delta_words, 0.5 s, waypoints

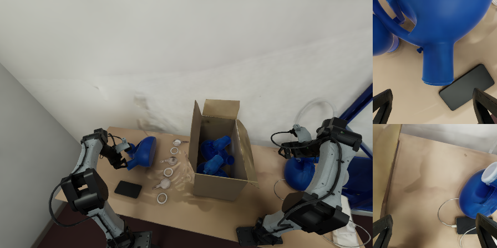R 468 575 361, -3 90 43, 100 1 6, 98. L -399 728 419, 21 96 16, 66 -2 -75, 94. Camera 880, -2 72 69, 100 3 0

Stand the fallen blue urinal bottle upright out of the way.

L right 3 down 2 near 4 tipnear 1 tipright 1 open 1
